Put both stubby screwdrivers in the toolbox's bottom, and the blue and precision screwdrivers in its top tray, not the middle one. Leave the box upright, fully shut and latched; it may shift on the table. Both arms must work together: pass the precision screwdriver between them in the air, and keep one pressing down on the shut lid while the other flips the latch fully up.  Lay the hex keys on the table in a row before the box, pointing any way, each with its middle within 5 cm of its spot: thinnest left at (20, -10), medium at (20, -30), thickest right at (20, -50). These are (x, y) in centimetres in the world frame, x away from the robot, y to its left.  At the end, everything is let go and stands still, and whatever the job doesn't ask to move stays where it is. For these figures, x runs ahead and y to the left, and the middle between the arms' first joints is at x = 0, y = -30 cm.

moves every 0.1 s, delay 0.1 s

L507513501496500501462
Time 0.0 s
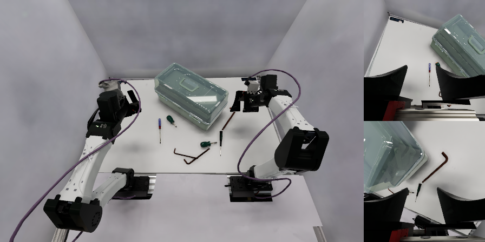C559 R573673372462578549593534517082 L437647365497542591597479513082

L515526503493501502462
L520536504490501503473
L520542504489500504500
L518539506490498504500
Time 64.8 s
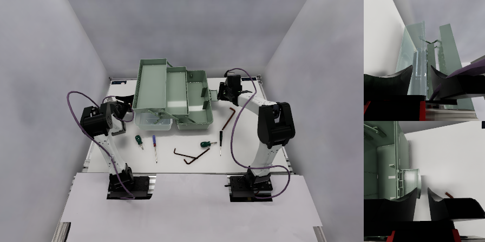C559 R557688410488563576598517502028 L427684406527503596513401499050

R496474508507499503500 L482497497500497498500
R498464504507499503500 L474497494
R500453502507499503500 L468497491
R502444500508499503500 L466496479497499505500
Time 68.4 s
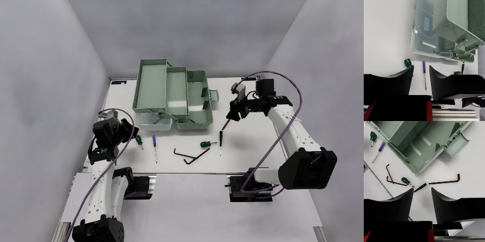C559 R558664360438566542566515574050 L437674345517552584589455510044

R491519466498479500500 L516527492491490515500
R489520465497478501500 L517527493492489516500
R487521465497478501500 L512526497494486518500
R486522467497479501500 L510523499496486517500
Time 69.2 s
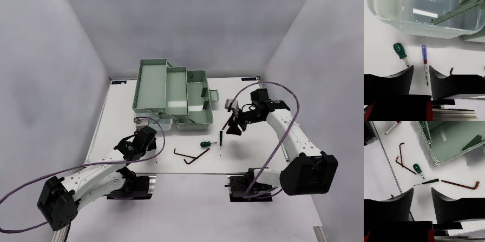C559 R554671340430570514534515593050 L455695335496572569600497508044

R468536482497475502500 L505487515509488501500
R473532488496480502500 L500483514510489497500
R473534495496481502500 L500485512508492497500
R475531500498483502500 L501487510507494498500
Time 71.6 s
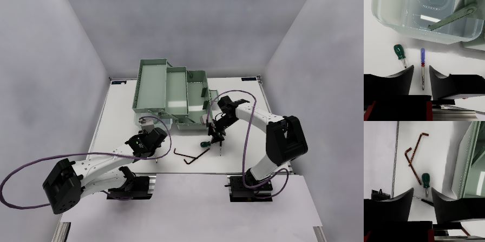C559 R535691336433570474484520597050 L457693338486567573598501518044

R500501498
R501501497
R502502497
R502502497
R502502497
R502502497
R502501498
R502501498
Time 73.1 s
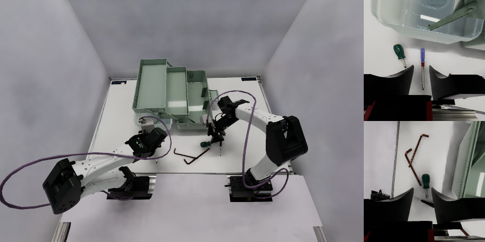C559 R534692336433569474484520597050 L457693338486567573598500518044

R489533497518497503500 L498536515500498500500
R486527505521497504500 L494538514
R486516517519500504500 L496527513502498498500
R488510521515502502500 L499517512503499497500
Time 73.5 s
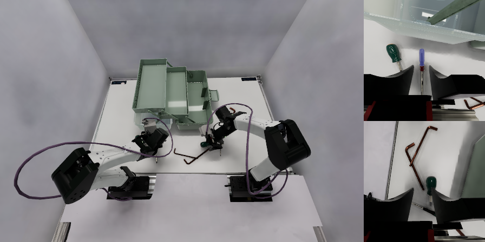C559 R533702330433570476478513597050 L457702340484569571598503519044

R492511515508502500500 L499511508503500498500
R496511509504502498500 L496510505
R499511506501503498500 L493511501
R500511504500503497500 L492512499
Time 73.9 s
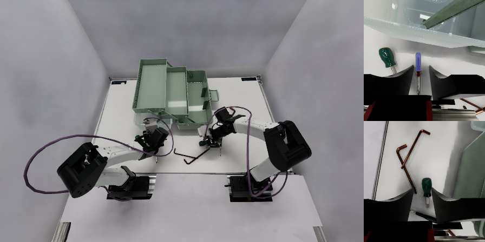C559 R530703334429569484477500597050 L459705344486567573598500519044

R501510503500503497500 L491511497
R501509502499502497500 L491510497
R502507502500502497500 L491509496
R502506502500502497500 L491508496
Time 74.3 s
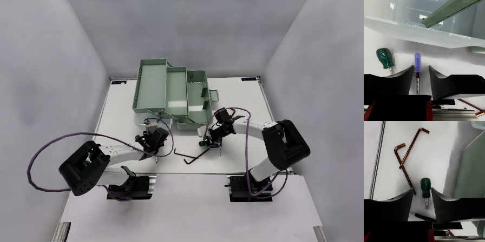C559 R529705334429569484478499598050 L459707344487567573598499518044

R501505502500502497471 L490508496499498501463
R501505502500502497471 L490508496499498501463
R501504501499502497479 L490508495499498501475
R502504501499502497493 L490508495498499502492
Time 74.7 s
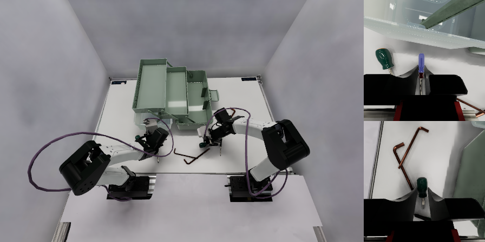C559 R529705335429569485479499598029 L459707345488566574598498519016

R502504501499501498493 L491508493497499503492
R502504500500501498493 L491508493497499503492
R504496501 L491500490497499503490
R507488501 L492493488496499503490
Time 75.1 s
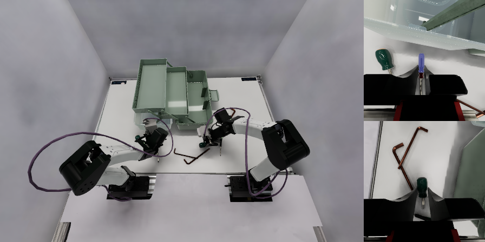C559 R529705335430569486480500598029 L459707345488565575598497519016

R511475502 L493479484496499503490
R514461504 L497466483498500502490
R510462504 L502467490
R505467507504499503490 L506473497
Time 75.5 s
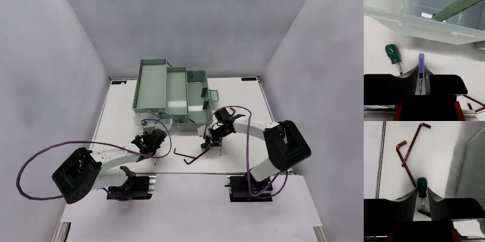C559 R532703333433572484481504598029 L456703341486568572598501519016

R502478504503498503490 L502485500
R501485503502498503490 L501490501
R499485506503499504490 L504488505503498499490
R498484508504499504490 L506487507504498498490
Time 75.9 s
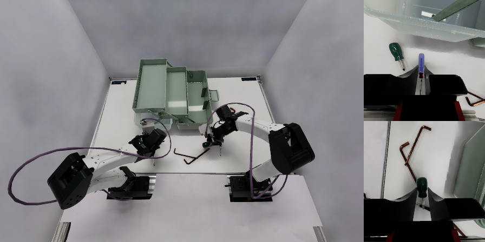C559 R533700333434573483480505598029 L456701339485570570598503518016

R497485508504499504490 L506487507504498498490
R497488505503499504490 L504490506504498498490
R497492501502499503490 L501495503
R498496499
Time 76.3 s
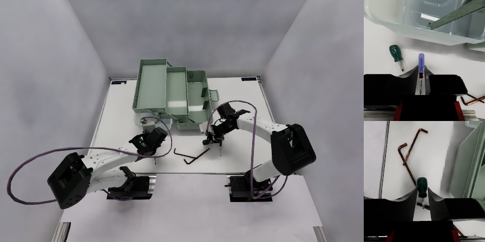C559 R533697335433572485480501598029 L457698340485568572598501519016

R498499498
R498500498
hold
hold
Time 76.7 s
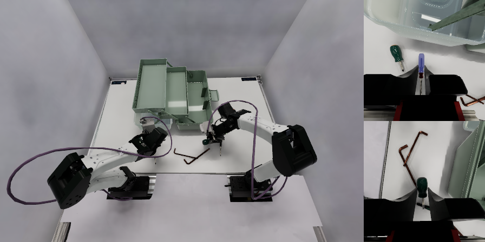C559 R533696335431571485479500598029 L457698340485567573598500521016

hold
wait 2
R503487502498506501490 L501483494496500501490
R507472505497512502490 L502466490493500502490
R508458510495519503490 L502445487490500503490
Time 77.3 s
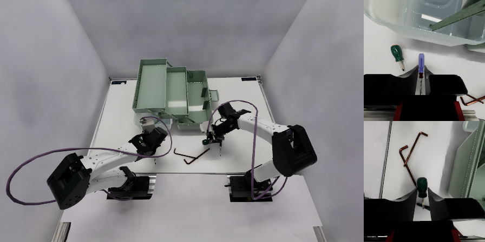C559 R533695335431571486480501598029 L457696340484568572598501521016

R507449516495525504490 L500437483487500504490
R504450520492527504490 L492440479483500507490
R503455522490529503490 L488445477480501509490
R501464524489527503490 L486456480480502509490
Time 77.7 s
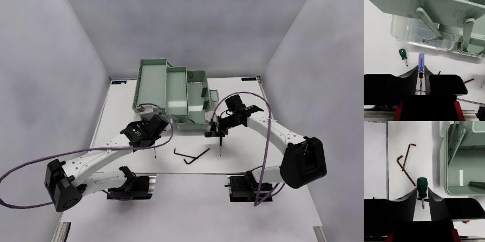C559 R535680341426567501501500600029 L461672341485570570598499521016

R500471526490525502490 L485464484481502509490
R501476527491524501490 L484470488483502509490
R500480532493523500490 L485470495484503508490
R500484537493524499490 L488469502486504507490
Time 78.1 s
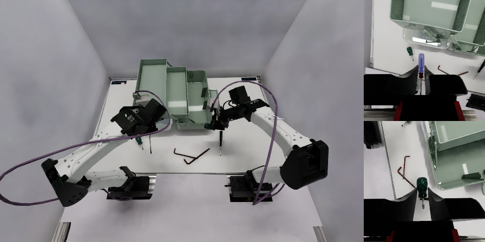C559 R534670347424564511521509597029 L459655340483575563598505521016

R499488541494524499490 L488469507487505506490
R498491545495524499490 L489473514489506506490
R498492548496524499490 L490478521490507505490
R497492550497524499490 L492481526491507505490
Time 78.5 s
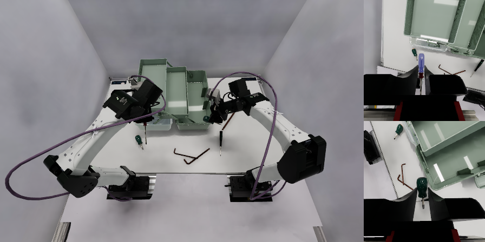C559 R532665355426565519538517591029 L456643345481578560597509521016

R496495552498525499490 L494488532491508504490
R496497552498525499490 L496493537493509504490
R495498552498525499490 L496497540494509503490
R494500553499525499490 L497502542495509502490
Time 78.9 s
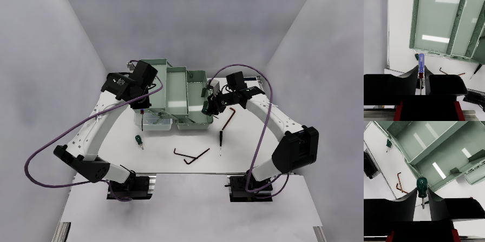C559 R531664366431566529555522581029 L454636356479579558598513518016

R494501554499525498490 L499503546498509501490
R492502553500524498490 L500505549500509500490
R491504553500524499490 L501507552502509500490
R490506553500524499490 L502508555504509499490
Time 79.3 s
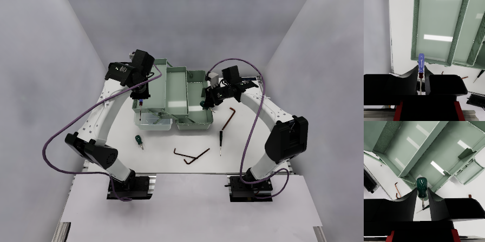C559 R529665378438569538569525568029 L452637368479580556598516514016

R491507552500524499490 L502509556505509499490
R491509553501524498490 L502511557506510498490
R491510552501524498490 L502511558508510498490
R492512551501525498490 L501512558509510498490
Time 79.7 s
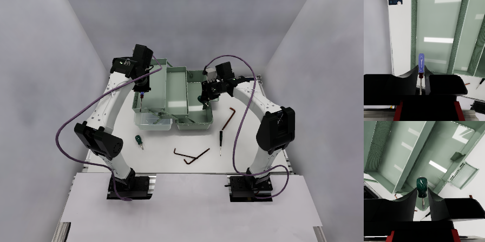C559 R527669390446571545580527553029 L451641382481579559598517509016

R492516551501525498490 L501519554511510498490
R492520551501526498490 L501528549511510498490
R493520548502525497490 L501534543511510498490
R493524546502526497490 L502531533511510498490
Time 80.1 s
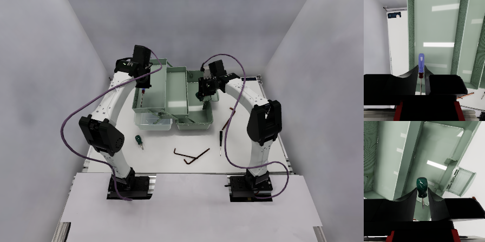C559 R524675401457575551589527536029 L449648393484575564598517505016

R494527544503526497490 L503521527513509497490
R495526540503525497490 L504511521513508497490
R496531538504525497490 L504502517512506497490
R497531535504525496490 L503502513509505497490
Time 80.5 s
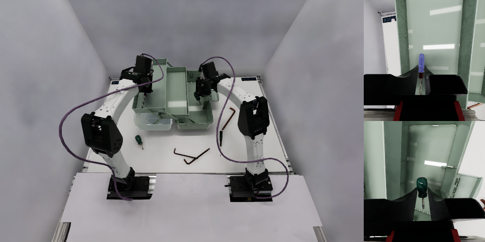C559 R522685410469578554595526518029 L449658398487571569599517501016

R497529532505523496490 L502504510506504497490
R498521528506520497490 L501505507504504498490
R499516524507517497490 L501504504502504498490
R500511522507516498490 L500504503501504498490
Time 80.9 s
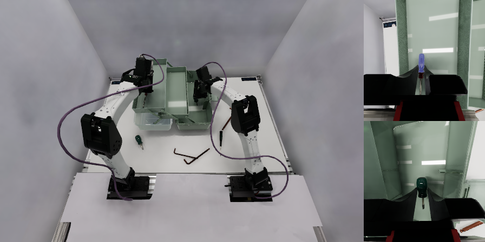C559 R521695414479580556597523503029 L450659400488568573599516501016

R499508522508514498490 L500504502501504498490
R498508520508513498490 L500504502501504498490
R498508518508511497490 L500504501501503498490
R499506517507510497490 L499503501
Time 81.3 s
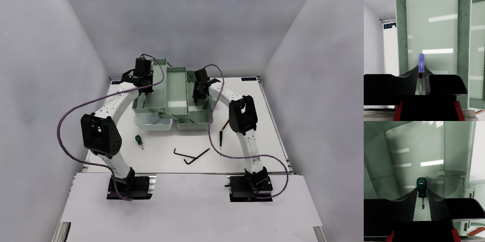C559 R521699416485581557597523494029 L450659401489567574599516500016

R499506516507509497490 L500503500
R499506516507508498490 L500503500
R500507515507507498490 L500503499
R499505514507506498490 L500503499
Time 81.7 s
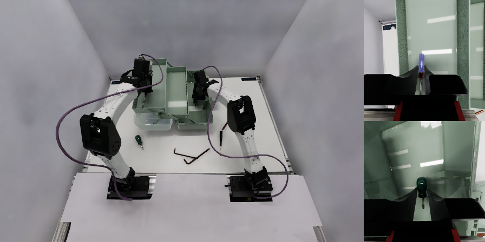C559 R521702417487581558597522490029 L450659402491566575599515499016

R500504513507506497490 L500503498
R501504512506506497490 L500503498
R501505511506506497490 L500503498
R500505510506505497490 L500503498
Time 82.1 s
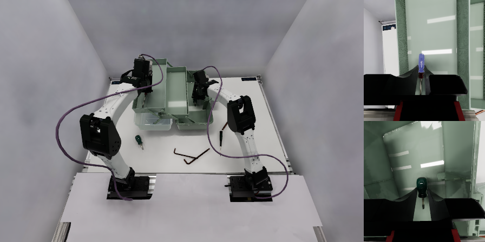C559 R521702418487580559597523490029 L450659402491566575599515499016

R500505510506505497490 L500503498
R501505508505505497490 L500503498
R502505505503504497490 L500503498
R504503503501503498490 L500503498
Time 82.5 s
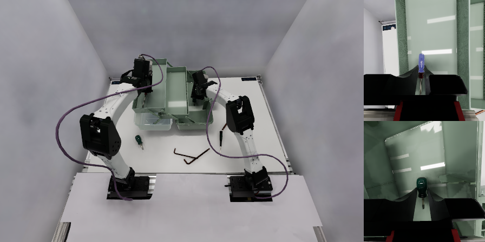C559 R519703420490577563597522488029 L450659402491566575599515499016

R505501502 L500502498
R504500500 L500502499
R502500500 L500502499
L500502499
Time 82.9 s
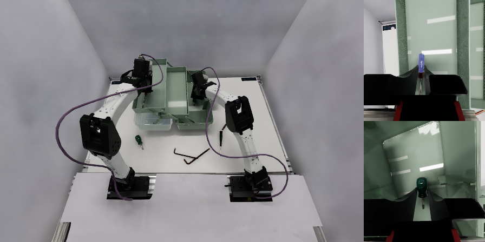C559 R520704420492577564597521487029 L450659402491566575599515499016

L500502499
R501499499500499500522 L500502499498500501518
R500499499500499500522 L500502499498500501518
R500500499500499500519 L500501499499500501516
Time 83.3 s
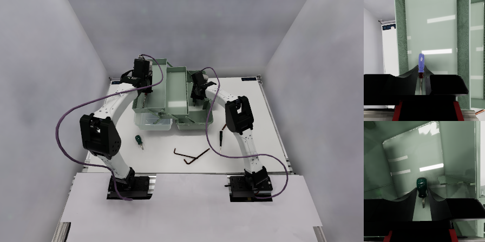C559 R520704420493577564597521487039 L450660401491567574599515498024

L501497505
L502495507504500499500
L502495507504500499500
L502495507504500499500
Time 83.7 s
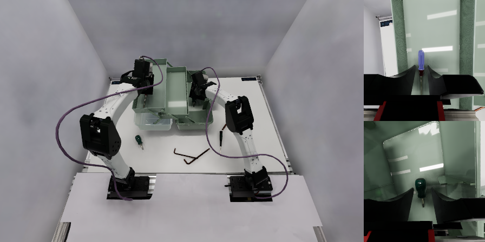C559 R520704420492577564597521487049 L449661399491569572599515497033

R500493497 L502489505503500499500
R500486496 L502484502
R502469492500498503500 L503469493503499497516
R505452488501496505500 L504454485503497495516
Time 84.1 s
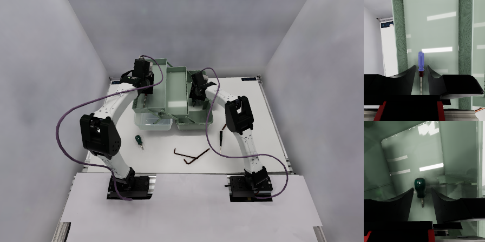C559 R520704420493577563597520487049 L450660400492568573599515498035

R509433481502494508500 L504445468502494491512
R513416478504493511500 L503438452502492488500
R513430485504495509492 L503449456502493490500
R513441483503495507492 L503458453502493490500
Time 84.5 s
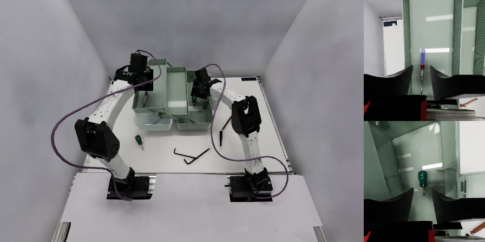C559 R522690415485576563596527491049 L450649395492568573600509502049

R512458479500495505494 L502472453501493491500
R513468470497494503500 L501482448499492491500
R515466465498494503500 L498489443499491492500
R517459463500495503500 L495494441499490492500
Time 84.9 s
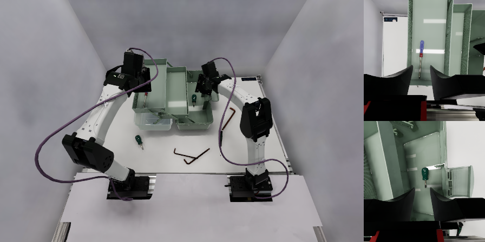C559 R524679411479574564594532494042 L451640385494566575600502506049

R518456462501495504500 L493499442499490493500
R518461460501496503500 L491506444498489493500
R519470458500496502500 L489511447498489493500
R520479455499496500500 L488515448498489493500
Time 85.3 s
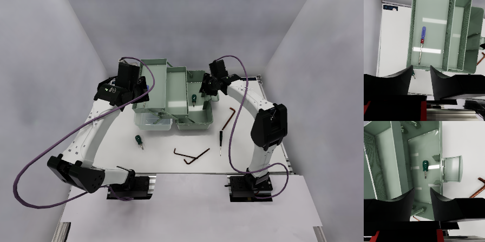C559 R529669401474572564593536497042 L451639370494566575599495512049

R519485453498497499500 L486521451499488494500
R520488453498497498500 L486524455499488495500
R520490453499498498500 L484527458499488495500
R519494453498498497500 L484531465499488495500
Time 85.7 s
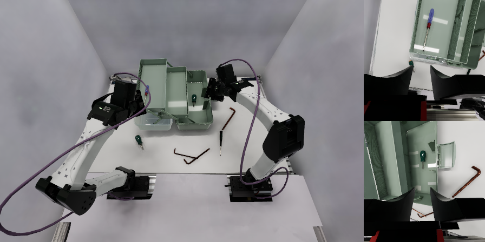C559 R535664386473573563593535498042 L447646354492568573597489521049

R519498453498499496500 L483536469499488496500
R518501453498499495500 L484538474500488496500
R519508454497500494500 L486539483502488496500
R519512454497500492500 L487538490503488496500
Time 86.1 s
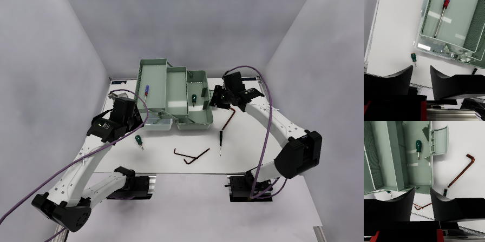C559 R540663372474574562594534498042 L443658343488571569595487530049

R519515455497500492500 L487538495504488496500
R519521458496501490500 L488538500504487496500
R520526460496502489500 L487538503505486496500
R519529463496503489500 L487538506506486496500
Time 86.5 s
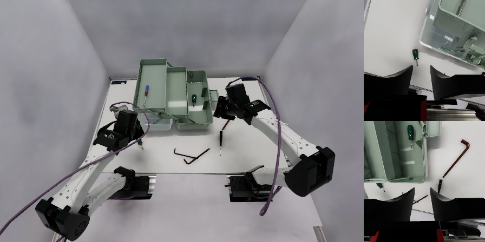C559 R545668359479577560596528497042 L440673340484572567592486537049

R519534467496504488500 L487538507506486497500
R520536471496505487500 L487537509507486497500
R518534477496506488500 L488533510507486498500
R514525485498506491500 L490522510507488498500
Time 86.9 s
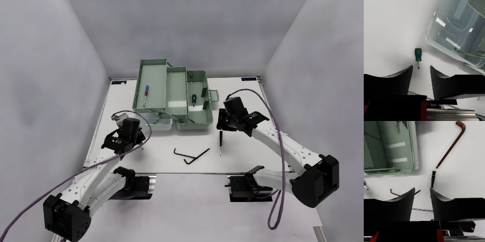C559 R549677349487581557598518496042 L437686339480573565588485545049

R512520491499506492500 L492509509506491499500
R509516494501505493500 L494498509506493499500
R508515495501505493500 L494496507505495499500
R508514495500505494500 L494498503503495500500
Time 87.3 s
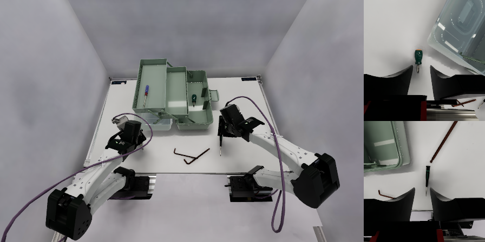C559 R553686343497584553599508493042 L436692341477571566585482549049

R507511497500505495500 L494499501502495500500
R507510498500504495500 L495500500501496500500
R506511497500504495500 L495500500501497500500
R505512497499503495500 L496500499
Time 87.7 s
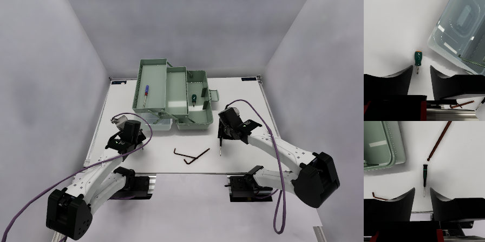C559 R554690342501584554599505491042 L436691342476570567584480551049

R505512497499503495500 L497500499
R506511497499503495500
R505508498499503496500
R504505498500503497500
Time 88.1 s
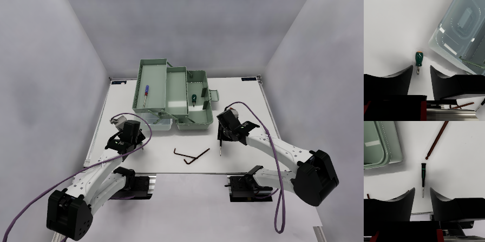C559 R555692341504585553599502490042 L435691342474570567583480552049

R503503500500503498500
R503502499500502498500
R504502499500502498500
R504502499500502497500
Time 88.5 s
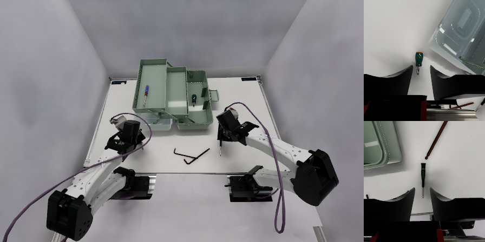C559 R555693341504585553599502489042 L435691342474569567583480552049

R503502499499502498500
R502502499
R502502499
R502500499
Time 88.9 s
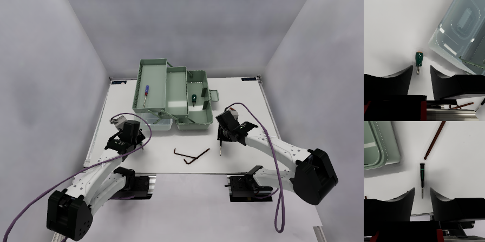C559 R555693341506585553599500488042 L435691342474569567583480552049

hold
hold
hold
hold
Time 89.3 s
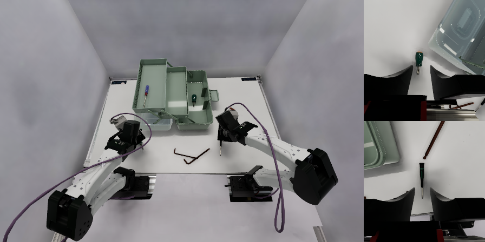C559 R556694341507585552599500487042 L435691342474569567583480552049

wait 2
R499499501
R499499501
R498513504 L497515504500502501500
R497527508501501500500 L494528509500505501500
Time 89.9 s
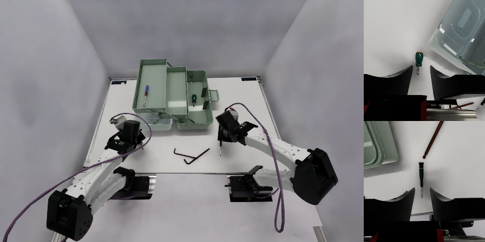C559 R556694341507585552599499487042 L435691342474569567583480552049

R497536510 L493535513500506500500
R498539511 L497529519502509499500
R497526512503502502500 L504513524506509498500
R496515515505502503500 L507503526509508498500
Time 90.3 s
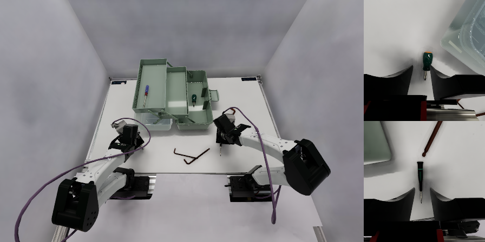C559 R556704341509587549599496487042 L430704341474574562583484553049

R497509513505501503500 L506502519507507499500
R499508509504501502500 L505502515505505499500
R501509505 L504500512505504500500
R502509503 L504500510504503500500
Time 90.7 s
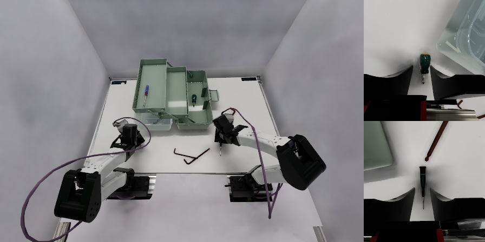C559 R555707344508585552599499487042 L431706344477572566585482550049

R502508502 L504500508503503500500
R502507502 L504500507503503500500
R502506502 L504499506503503500500
R503505501 L504498506503502500500
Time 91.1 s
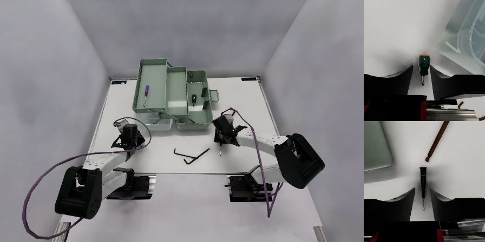C559 R554708344508585552599499487042 L431707345477571567585481549049

R503504501500501500464 L504498506502502500471
R503504500500501500464 L504497506502502500471
R503504500500500500476 L504497506502502500479
R503504500 L503497505502502500490
